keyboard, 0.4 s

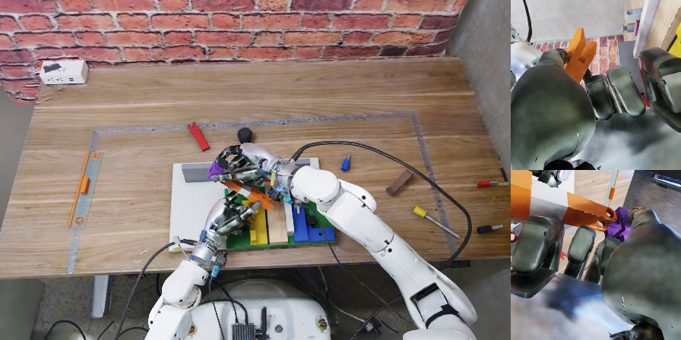R -95 882 481, -99 13 -8, 1 -46 -89, 30, tips 41 -141 240, 42 -183 241, 32 -140 150, 53 -143 142, 67 -149 120. L 5 950 442, 85 -44 28, -4 48 88, 27, tips -6 148 237, -7 189 237, 4 149 142, 22 154 132, 41 162 118. Camera 1123, 0 88 48, 100 0 0

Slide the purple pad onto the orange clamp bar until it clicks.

R> d4 f2 s1 x30 L> d1 r1 w1 x27
